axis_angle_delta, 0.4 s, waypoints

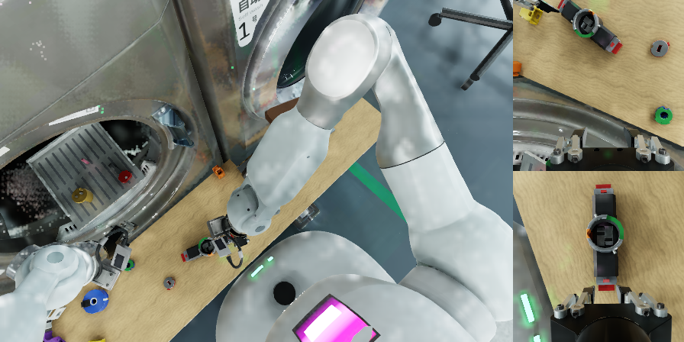R 319 4 267, 6 16 -99, 95 -31 0, 34. L 479 206 379, 23 -22 -95, -35 89 -29, 55. Camera 203 13 1180, 23 -20 -95, -66 -75 0

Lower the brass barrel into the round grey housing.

right position: 0.0 0.0 0.0; rotation: 0.10 -0.98 -0.19 0.1; gripper: 3.5
left position: 4.7 2.7 3.9; rotation: 0.25 -0.65 -0.72 25.2; gripper: 5.5
